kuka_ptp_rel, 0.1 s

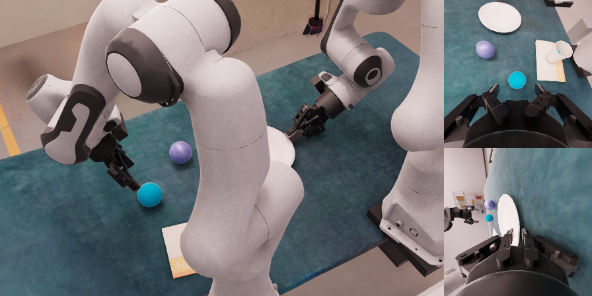R joints -9 25 -3 -146 78 119 -126, 366 -156 29, 7 84 -53, -5 -53 -85, 22. L joints 16 11 3 -138 -24 123 92, 391 314 105, -25 -44 -86, -96 22 16, 85. Camera -459 564 1118, 59 -35 -73, -51 -86 0

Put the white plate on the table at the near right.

R: PTP_REL {A1 0.28, A2 -0.10, A3 0.49, A4 -0.12, A5 0.89, A6 0.26, A7 0.12}
R: GRIP(0.0)
L: PTP_REL {A1 0.09, A2 0.03, A3 -0.01, A4 -0.07, A5 -0.05, A6 -0.17, A7 0.19}
L: GRIP(85.0)
